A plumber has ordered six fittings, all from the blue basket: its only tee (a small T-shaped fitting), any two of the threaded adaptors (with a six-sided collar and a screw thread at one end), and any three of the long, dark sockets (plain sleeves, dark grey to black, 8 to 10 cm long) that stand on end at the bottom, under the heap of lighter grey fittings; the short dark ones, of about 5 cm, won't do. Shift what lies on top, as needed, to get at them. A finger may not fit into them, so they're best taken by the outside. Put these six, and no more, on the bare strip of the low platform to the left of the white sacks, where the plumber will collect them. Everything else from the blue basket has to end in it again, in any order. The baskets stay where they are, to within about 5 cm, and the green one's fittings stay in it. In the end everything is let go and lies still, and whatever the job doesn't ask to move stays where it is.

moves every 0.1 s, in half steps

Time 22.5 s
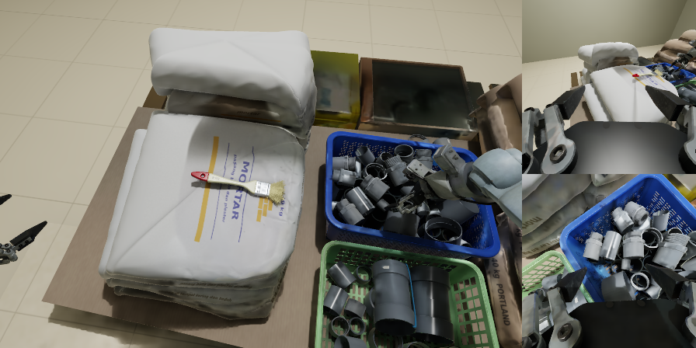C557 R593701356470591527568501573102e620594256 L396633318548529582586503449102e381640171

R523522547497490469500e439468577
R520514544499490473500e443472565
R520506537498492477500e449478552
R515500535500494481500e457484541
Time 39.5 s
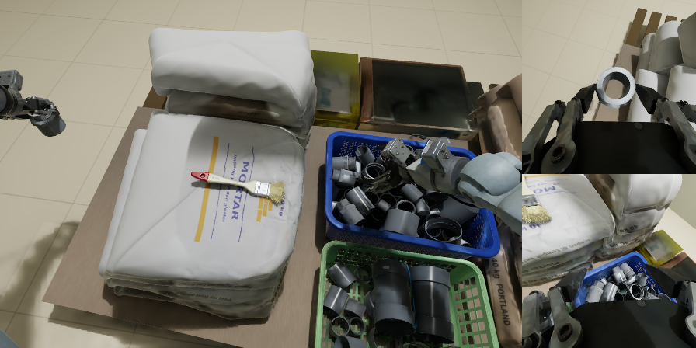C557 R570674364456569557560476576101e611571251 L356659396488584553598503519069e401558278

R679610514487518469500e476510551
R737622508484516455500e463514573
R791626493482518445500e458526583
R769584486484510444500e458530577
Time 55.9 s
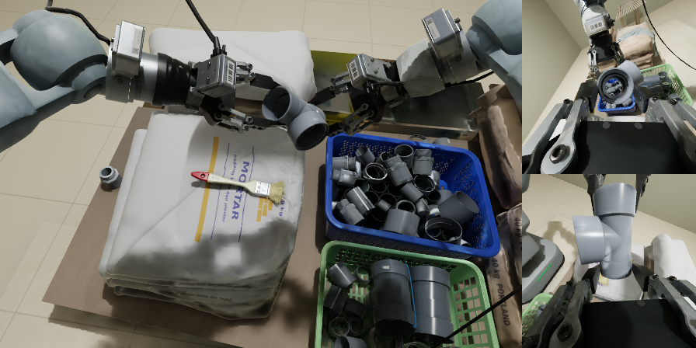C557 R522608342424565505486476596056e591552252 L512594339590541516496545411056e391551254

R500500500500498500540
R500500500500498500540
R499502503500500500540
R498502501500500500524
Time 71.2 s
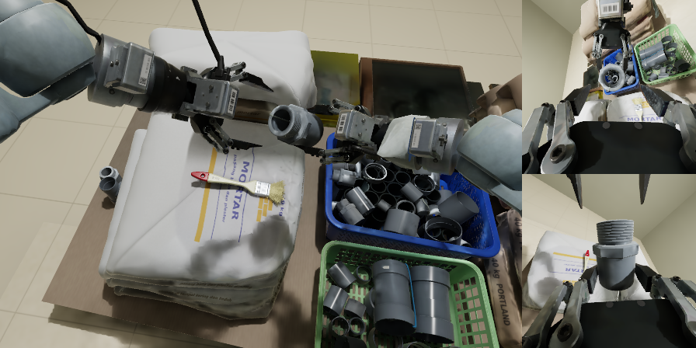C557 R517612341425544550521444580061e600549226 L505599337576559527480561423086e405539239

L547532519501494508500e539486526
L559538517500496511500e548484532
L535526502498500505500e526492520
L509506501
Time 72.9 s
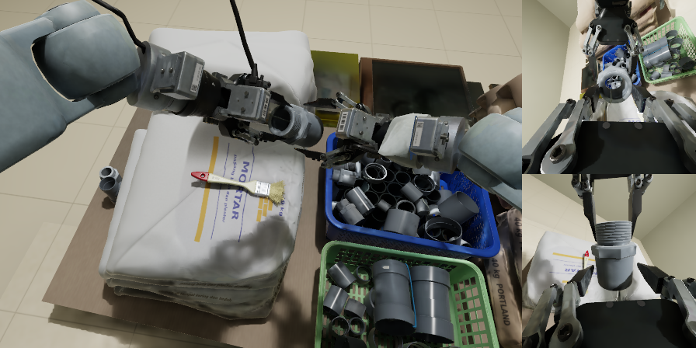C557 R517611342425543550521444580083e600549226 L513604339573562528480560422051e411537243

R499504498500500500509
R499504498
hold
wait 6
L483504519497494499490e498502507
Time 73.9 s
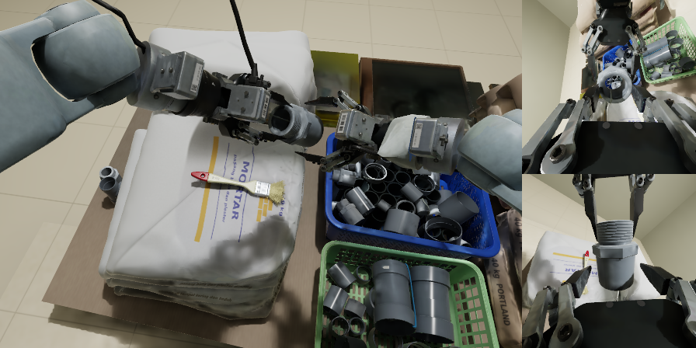C557 R517612341425543550521444580088e600549226 L513604339573562528480560422051e411537243

L435520572487476498490e494508525
L362548637474454499490e489516553
L284584678461432499490e483526572
L212624680452416502490e478536587
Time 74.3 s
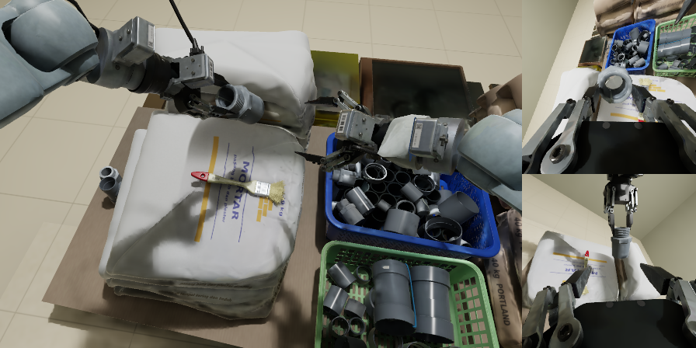C557 R517612341425543550521444580088e600549226 L480617367560569539513540409051e408541254

L310584605471448502490e485524554
L281602577467446503490e487530558
L191648563450422508490e484546578
L252618543465440508490e482538557
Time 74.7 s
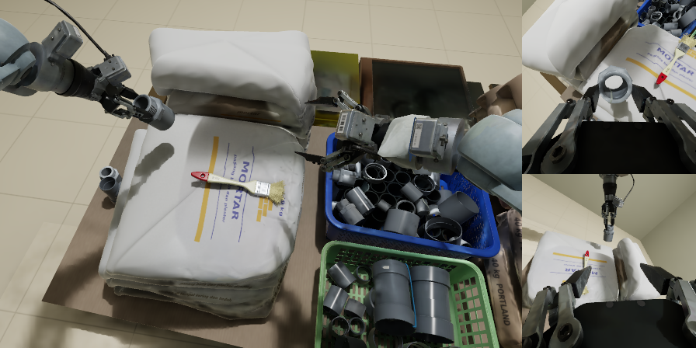C557 R517612341425543550521444580088e600549226 L428643383539583540554515417051e404549267

L264608500467444510490e485540552
L216616466457428511490e484550563
L275592466469448513490e482540545
L311568449473456514490e486538537
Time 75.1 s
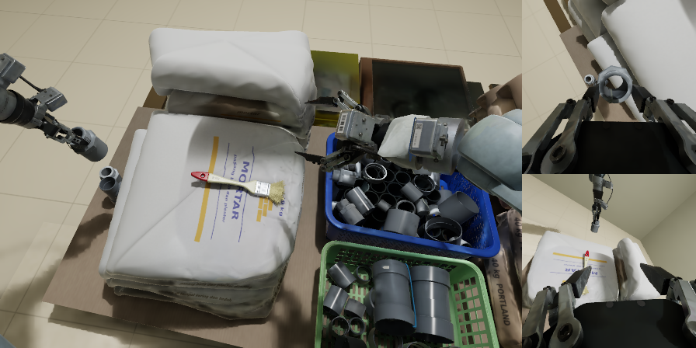C557 R517612341425543550521444580088e600549226 L382663377519594530582502443051e400557277

L307552438472450512490e490542542
L294558419472452516490e484546538
L378528446483472511490e492528524
L457500488496490506490e500510511
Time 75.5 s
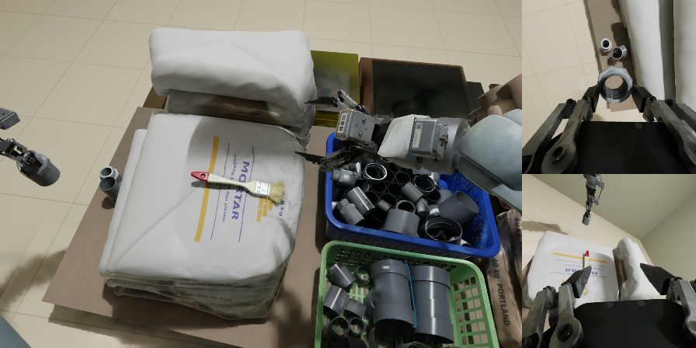C557 R517612341425543550521444580088e600549226 L352672364505598518594501466051e398564283

L490496502
hold
L503496501
L503496501
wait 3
R511510513496504499500e501502508
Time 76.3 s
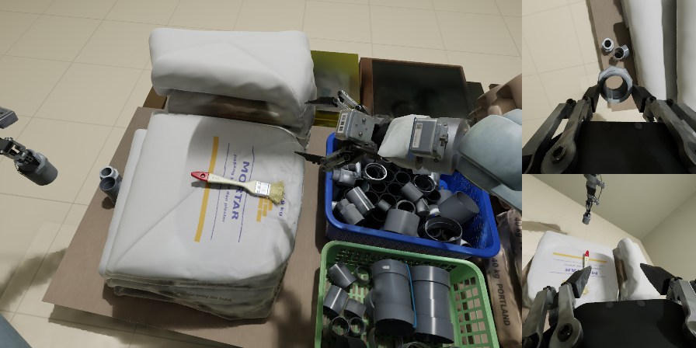C557 R517612341425543550521444580088e600549226 L351671365504598519594502467051e399564283

R544542546487516498500e501506532
R591586586473532495500e500514559
R634634611461544493500e499524585
R669676614452552490500e497536605
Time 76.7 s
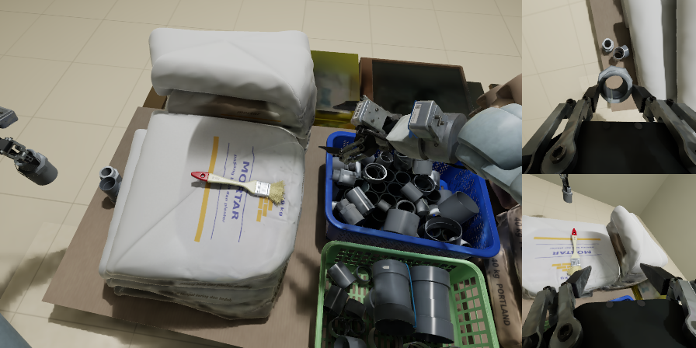C557 R537632359441558556540461583088e600553239 L351671365504598519594502467051e399564283

R693712594444558486500e497550616
R701730562440560486500e498566618
R698736524439558484500e496578614
R684724491443552482500e495586604
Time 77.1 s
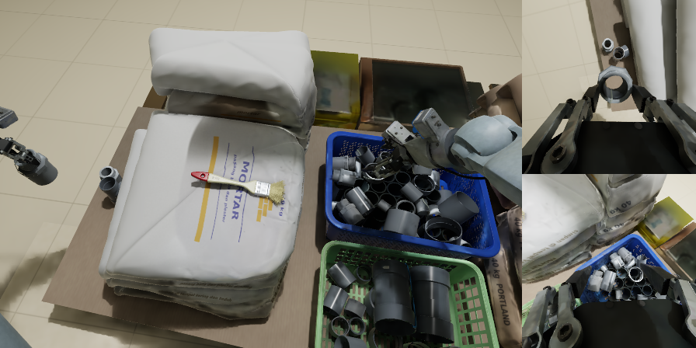C557 R576678368471586543571490570088e600566261 L351671365504598519594502467051e399564283

R658696466447546483500e494586589
R626660455455540487500e493580570
R589616459467530491500e493564551
R553568475481516494500e496540529
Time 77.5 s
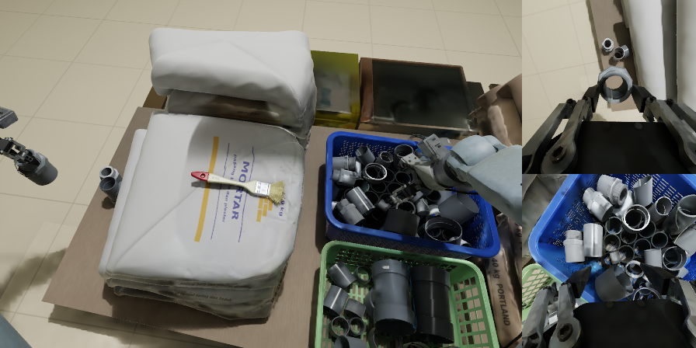C557 R599708360487597521586501551088e599580274 L351671365504598519594502467051e399564283

R519524493494506496500e498516511
hold
R495496504
R495496504
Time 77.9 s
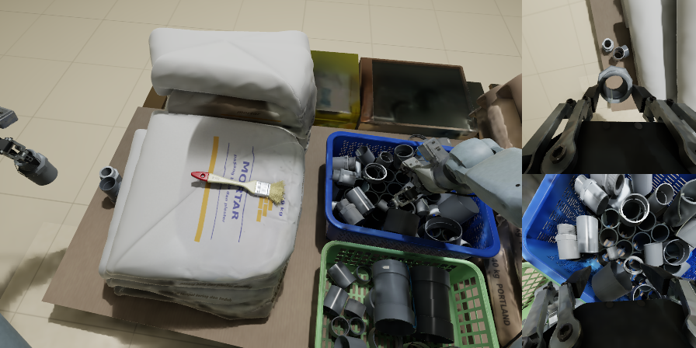C557 R601710359488597520587500549088e599582275 L351671365504598519594502467051e399564283

R495496504
R497496503
hold
hold
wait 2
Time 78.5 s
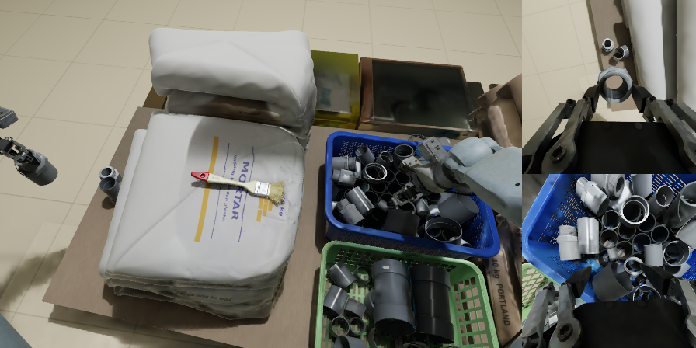C557 R600709360488597520587500549088e599582276 L351671365504598519594502467051e398564283

R499504503497496499460 L501530508
R499510504497492497460 L504558516
R499516504497490497463 L506576517
R500512500497494499482 L502546512
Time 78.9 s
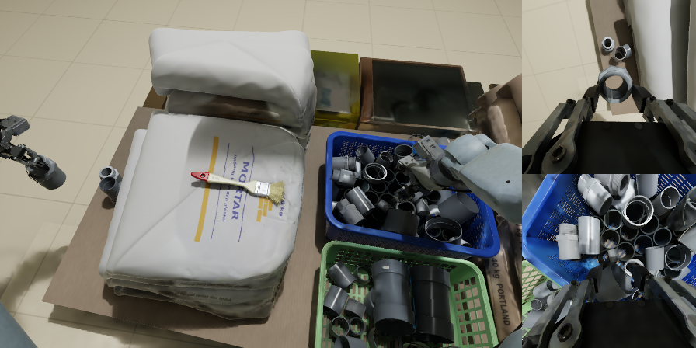C557 R600710360489598518585500553049e597583278 L352680367504598518594502467051e397568286

R503512501497494497493e478506521 L502544516
R501514504494490496500e471508525 L502556523e503540533
R501518504494490496500 L505574519e503548537
R505512502497494497500 L497548510
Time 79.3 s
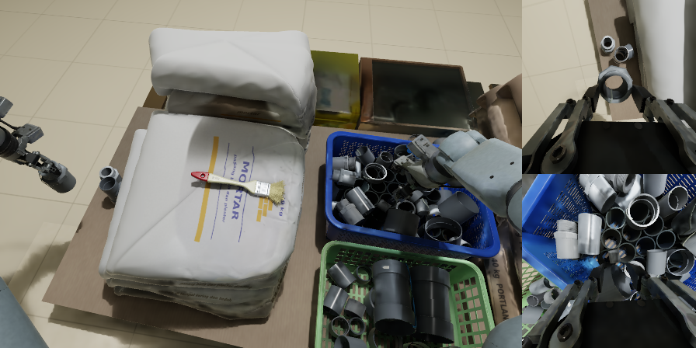C557 R599713361490598514581500558042e593585282 L352691370504598518594502467051e398575292

R504512501497494497500 L501546515
R501514502497492497500 L501558521
R499518503497490497500 L502574518
R501514502497494497500 L500546513
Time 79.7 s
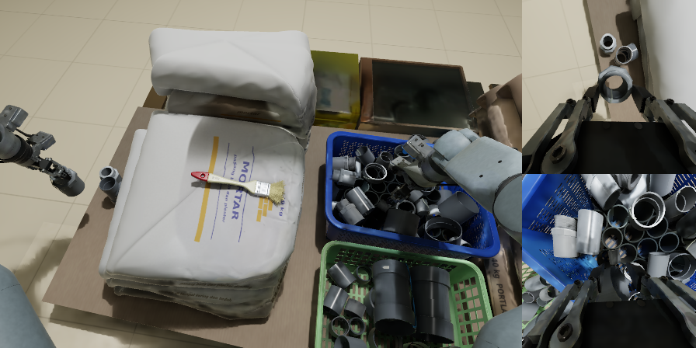C557 R599715362491599511578500563042e591588284 L353704373504598518594502467051e397584296

R503514501497494497500 L501544515
R503518501497494497500 L501558521
R501522502497494499500 L501574515
R500524500497494499500 L499574509
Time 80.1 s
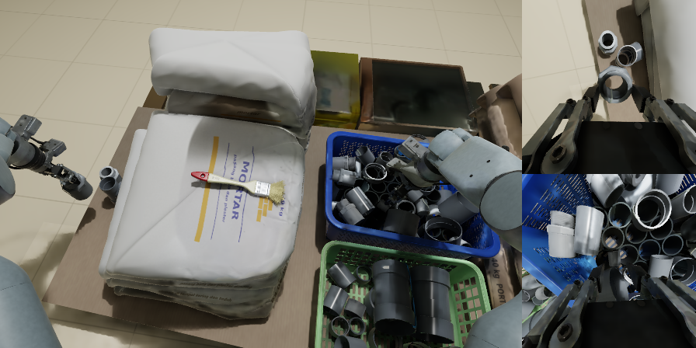C557 R599718363492599509576500566042e589591287 L353715376504598518594502467051e396593300

R501524502 L499572509
R500522500497496499500 L498562505
R500522500 L496562501
R499522503 L497566503
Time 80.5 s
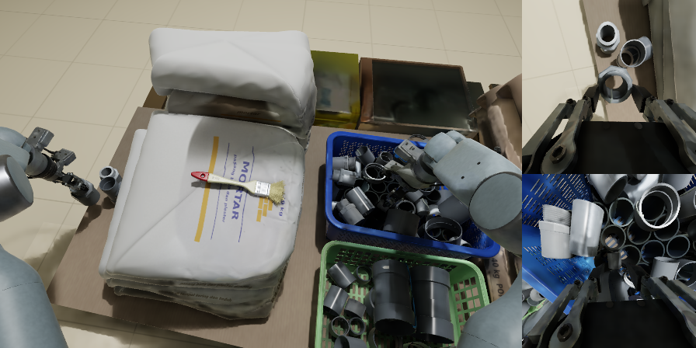C557 R598722363492599508574500567042e588594288 L353728377504598518594502467051e396603302

R498520501 L497560499
R498518501 L496552499
R498516501 L497544503
R500514500 L498538501
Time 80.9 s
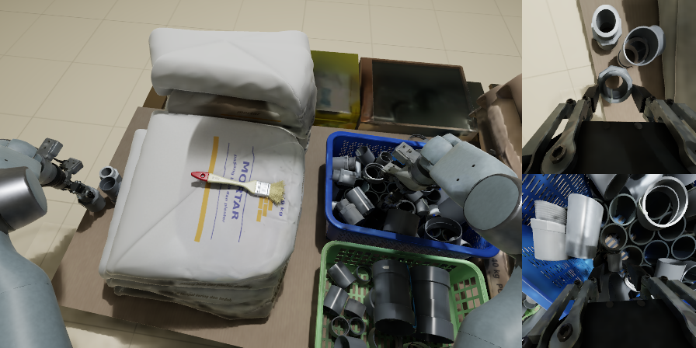C557 R598725363492599508574500567042e588597289 L354738377505598518594502467051e395611303

R500512500 L496530501
R500510500 L497524503
R498508501 L496520501
R498506501 L496512501
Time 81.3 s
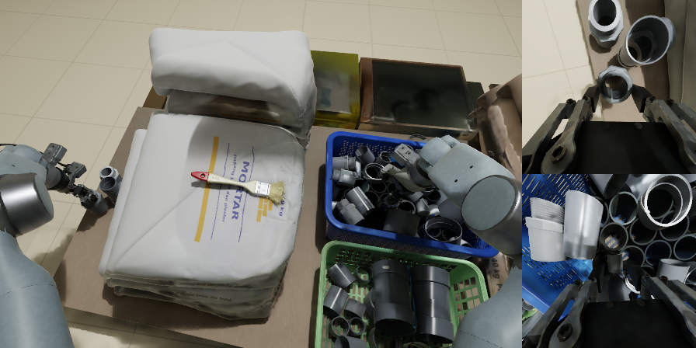C557 R598727363492599508574500567042e588598290 L354743377504598518594502467051e396616304

R498508501 L496508501
R500512500 L497508503
R498514501 L496508501
R498514501 L498508501
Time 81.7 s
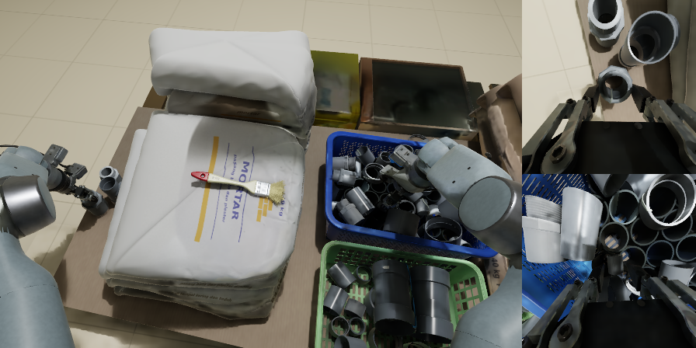C557 R598728363492599508574500567042e588599290 L353745377504598518594502467051e396618304

R499512503 L499508503
R500508500 L497506503
R500506500500500500460 L496504501500500500518
R500506500500500500460 L498502501500500500518
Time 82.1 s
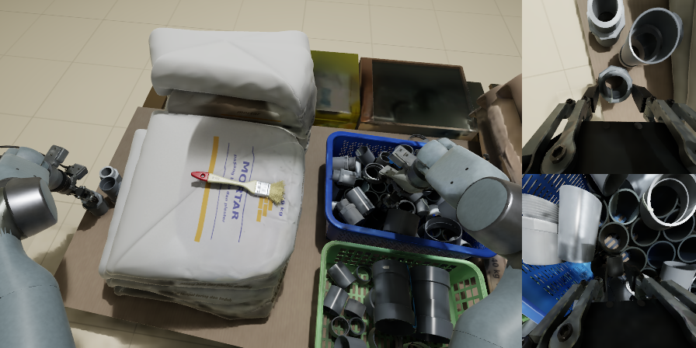C557 R598729364492599508574500567029e588600290 L353746377504598518594502466057e396619304

R499504498500500500471 L499502503502500499515
R499504498500500500474 L498502501502500499505
R499504496500498500474
R499504496500498500474
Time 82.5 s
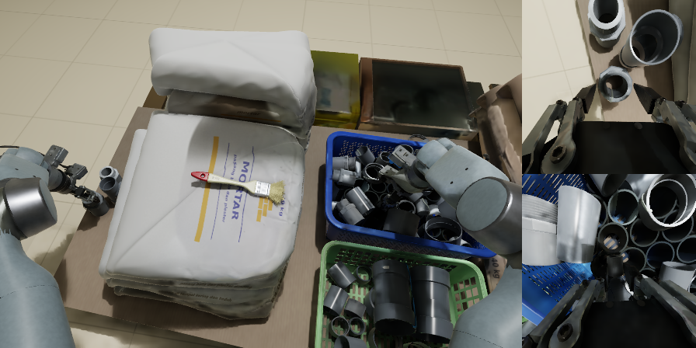C557 R598729364493599508574500567028e588600290 L353746377505598519594502466067e395619303

R499504496
R499504496
R499502498
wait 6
R499460498 L502456499
R499420498 L502410499
R485406501502508499490 L498382507
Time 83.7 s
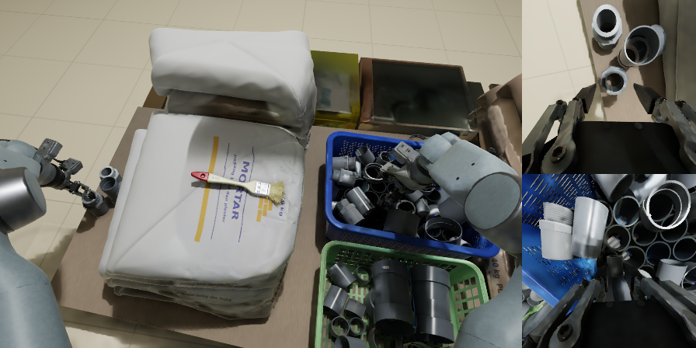C557 R597721362493599507574501567028e587594289 L353735377505598519594502466067e395609303

R469418496502514499490 L501386502
R448456485501516502490 L503404501
R440480486502518499490 L503420503
R443492482500516500490 L500434500
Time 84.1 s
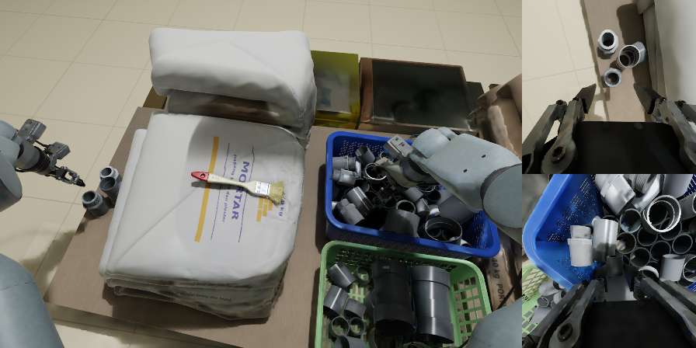C557 R587715359494599508582500557028e586583285 L353717377505598519594502466067e396595300

R457492488501510502490 L498452501
R470496494502508499490e475478502 L500476500
R473500495502508499490e470482506 L500494500
R479502495501506497490
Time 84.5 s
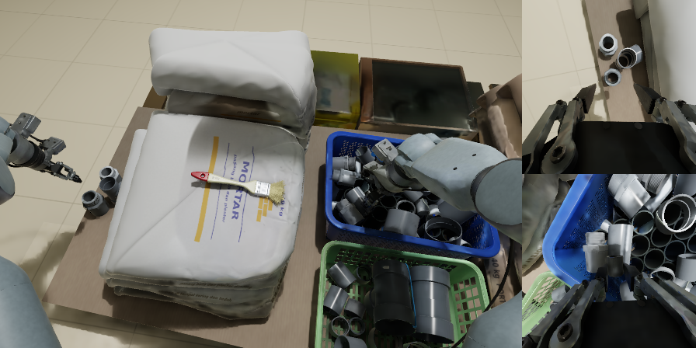C557 R579716357494599509585501552028e582580286 L353713377505598519594502467067e396592299

R488502496502506499490
R487498498500506500490
R488496502
R491496505502504499490e482490504
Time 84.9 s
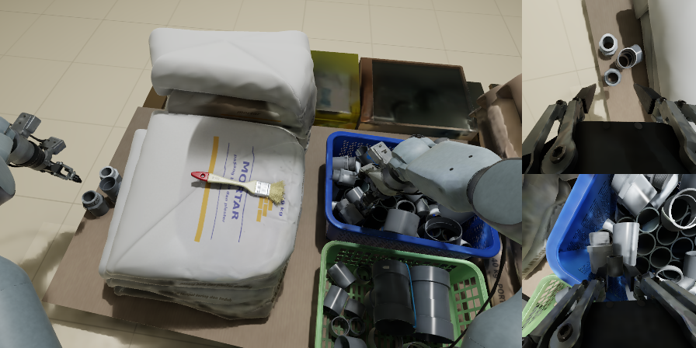C557 R576717355494599508587501549028e581580286 L353713377505598519594502466067e396592299

R492496503e482490502
R499494504
R503496508
R503500508
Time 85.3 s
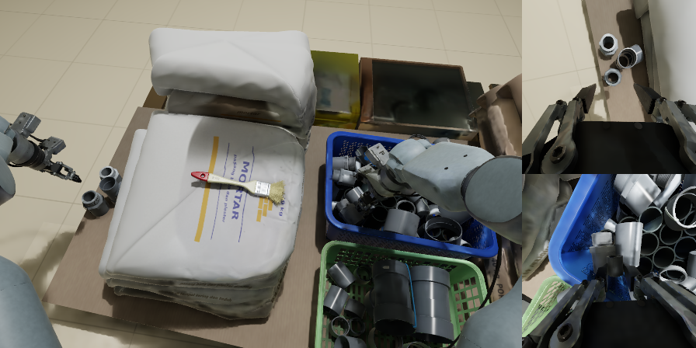C557 R575718355494599508587501548028e579579287 L353713377505598519594502466067e396592299

R503500508
R503498508502502499514
R503496508502502499512
R503496508502500499510
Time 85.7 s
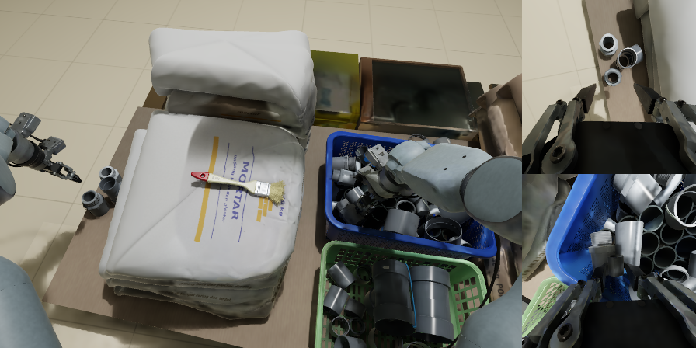C557 R575719355494599509588501548037e579580287 L353713377505598519594502466067e396592299

R503494508
R503494508
R503494508
R502494506
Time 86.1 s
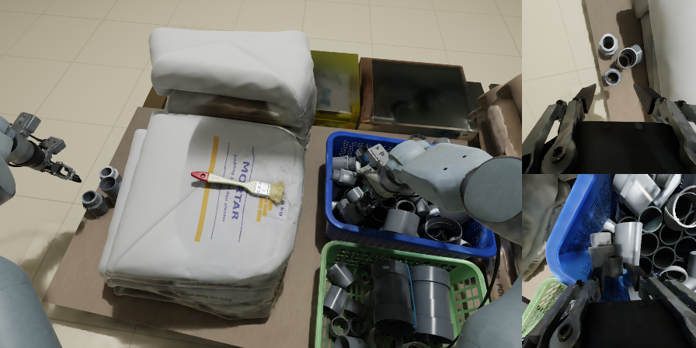C557 R576718355494599509588501548038e579580287 L353713377505598519594502466067e396592299

R501496504
hold
hold
hold
R511466500500492500525
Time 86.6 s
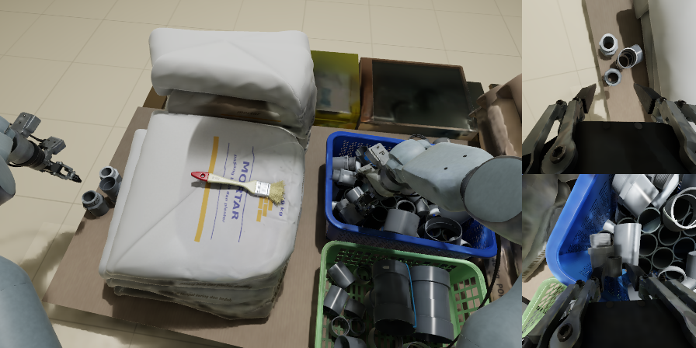C557 R576718356495599509588500548038e579580287 L353713377505598519594502466067e396592299

R522432501500484500525
R538454516504474501518
R546498522505466502505
R551522518501466502500
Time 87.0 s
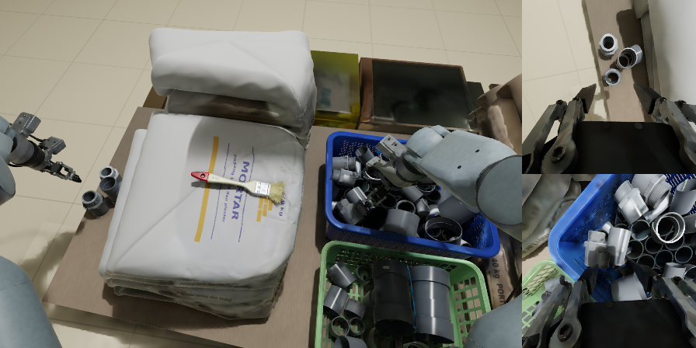C557 R583711358491599509574500568063e581578285 L353713377505598519594502466067e396592299

R552524520500464500500
R551522524503464501500
R552524522503466501500e527554511
R552526522503464501500e527558509
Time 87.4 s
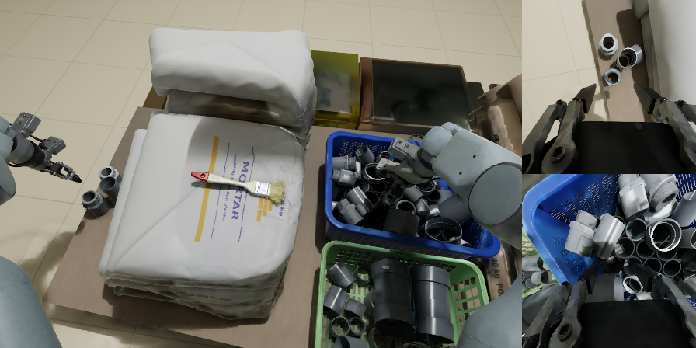C557 R593715362488599508552500586063e584588288 L353713377505598519594502466067e396592299

R545524524503464503500
R531514514502482499500
R530514513502484499500
R530514513503476501500
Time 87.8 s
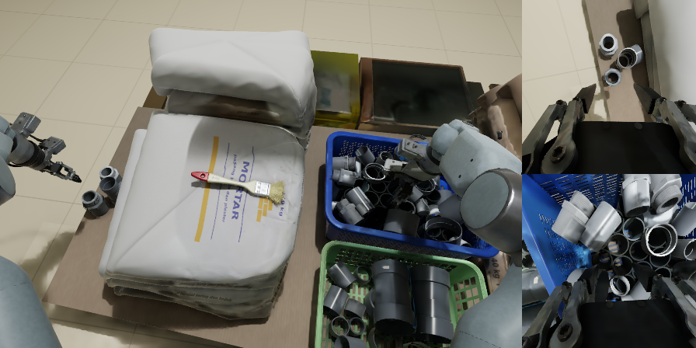C557 R599718366486599507534498594063e586597290 L353713377505598519594502466067e396592299

R532518512502480499500
R521510505500490500500
R515508505500490500500
R517508507500488500500
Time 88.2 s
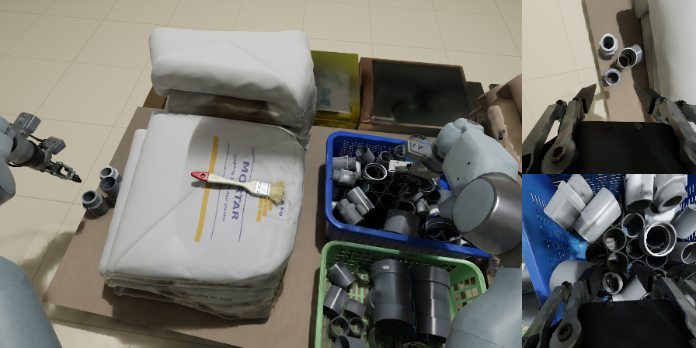C557 R603719367485599506525498597063e587603291 L353713377505598519594502466067e396592299

R517510505500490500500
R515510505500492500500
R513508502501492502500
R513508502500492500500
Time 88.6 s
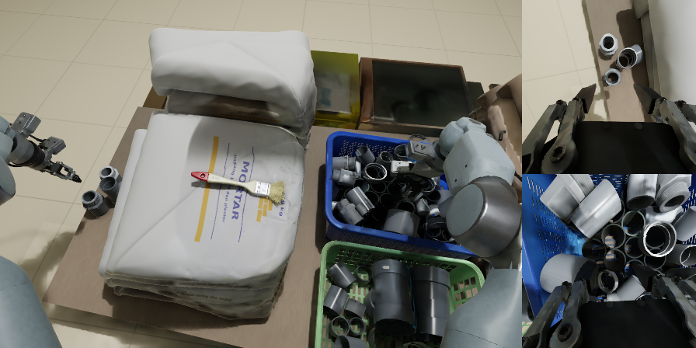C557 R606721369485599505517497598063e587609292 L353713377505598519594502466067e396592299

R513506502500494500500
R511506502500494500500
R509506501
R504506501
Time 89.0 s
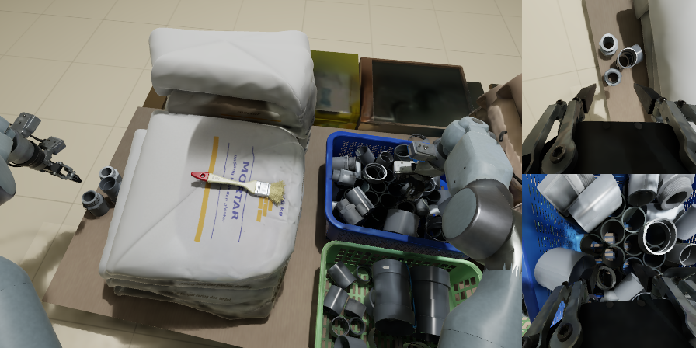C557 R608721369485599505514497599063e587612292 L353713377505598519594502466067e396592299

R501504497
R499502496
R499502496
hold
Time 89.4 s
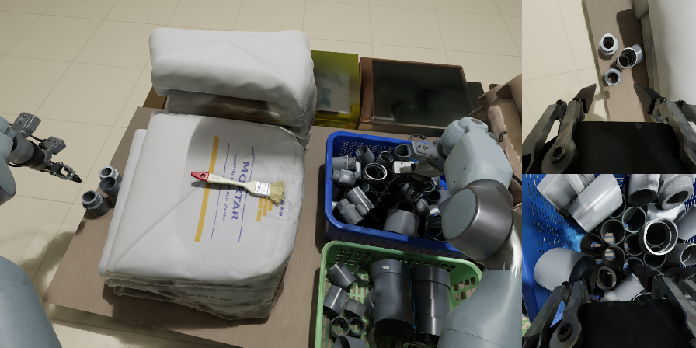C557 R607721369485599505514497599063e587613292 L353713377505598519594502466067e396592299

hold
R501516497
R499528498
R499532496
R496526499
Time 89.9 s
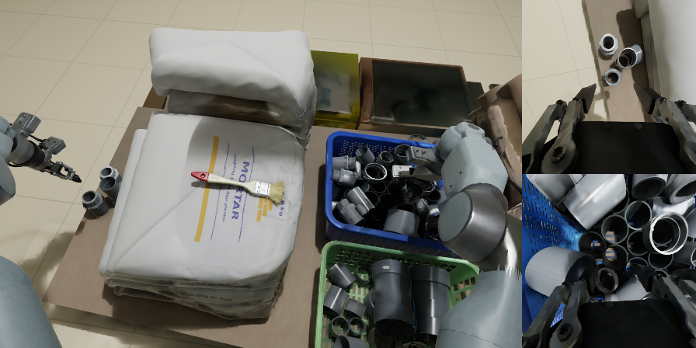C557 R608726369485599504514498599063e587616292 L353713377505598519594502466067e396592299

R495520504
R493516505
R494514502
R494512500
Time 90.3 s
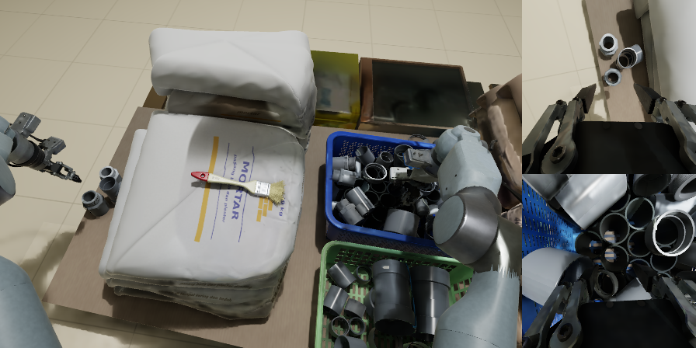C557 R607729369485599505514498599063e587619293 L353713377505598519594502466067e396592299

R496512499
R494510502
R494508502
R494506502
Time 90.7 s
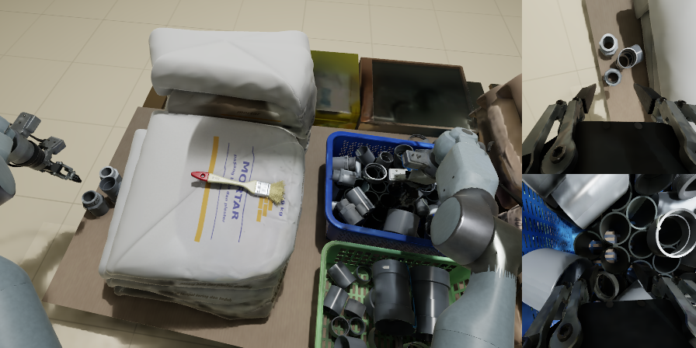C557 R607731369485599505514498599063e586621293 L353713377505598519594502466067e396592299

R496504501
R496504501
R496502501
R496502501
R496502501
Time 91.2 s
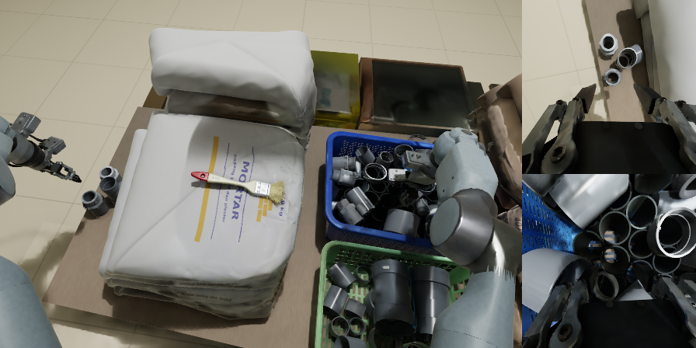C557 R607731369485599505514497599063e586621293 L353713377505598519594502466067e396592299

R496502501
hold
hold
hold
R496508501
